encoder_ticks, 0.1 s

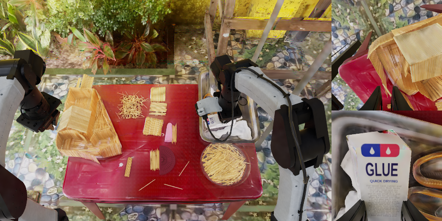R joints 19 121 95 -67 0 -82, 371 -182 59, -4 -1 -100, 98 20 -4, 36. L joints 6 92 86 -84 -2 -58, 279 346 182, 0 3 -100, 90 -44 -1, 12. Camera -52 14 856, 49 0 -87, 0 -100 0
2266,3421,3132,1289,2050,1111,36,2119,3096,3032,1092,2030,1392,12

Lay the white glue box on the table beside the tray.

2289,3393,3205,1199,2046,1339,32,2119,3096,3032,1092,2030,1392,12
